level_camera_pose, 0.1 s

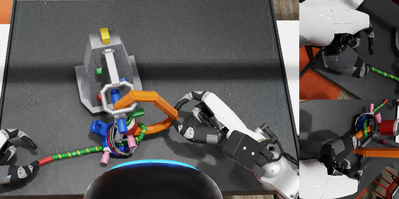R 70 748 310, -93 34 11, 9 -5 99, 17, tips 5 86 180, -5 120 178, -14 82 116, -32 84 115, -51 89 116. L -200 799 247, 83 52 18, 22 -1 -98, 25, tips -3 -77 183, -12 -120 178, -21 -81 116, -38 -83 114, -56 -87 113. Camera 861, 3 91 42, 100 -3 0
R517687327407534511509495599017t500500500i500500500m500500500r500500500l500500500 L450700312583552518522499402025t500500500i500500500m500500500r500500500l500500500

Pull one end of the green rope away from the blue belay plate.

R517687327407534511510495599000t500499500i500499500 L452698312588545518520500402032
